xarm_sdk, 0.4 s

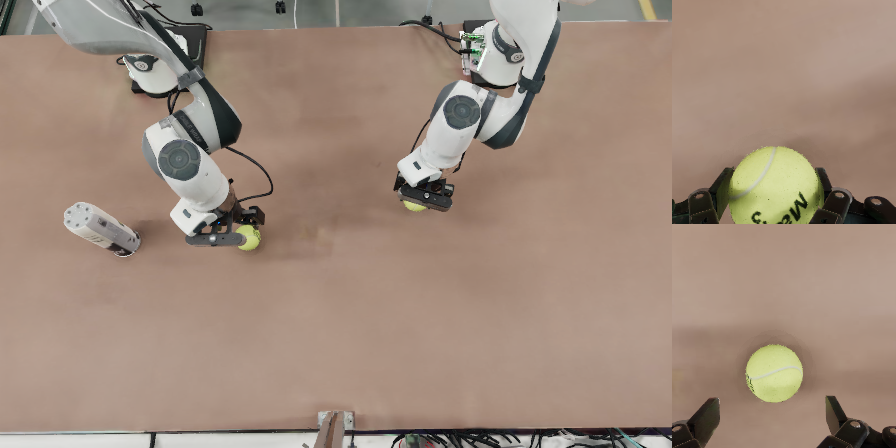R 535 -224 105, -2 2 -100, 1 -100 -2, 85. L 451 227 52, 10 -8 -99, -27 -96 5, 67. Camera 864 34 1031, -34 -2 -94, 1 100 -2
right.set_servo_cartesian([534.7, -224.0, 104.6, -178.9, 1.0, 0.5])
right.set_gripper_position(846)
left.set_servo_cartesian([451.0, 227.0, 52.0, 177.1, -6.8, -15.4])
left.set_gripper_position(666)

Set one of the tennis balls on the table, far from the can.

right.set_servo_cartesian([543.3, -224.0, 104.6, -180.4, 0.0, 1.0])
right.set_gripper_position(850)
left.set_servo_cartesian([452.3, 297.1, 61.8, 177.6, -5.0, -13.9])
left.set_gripper_position(269)
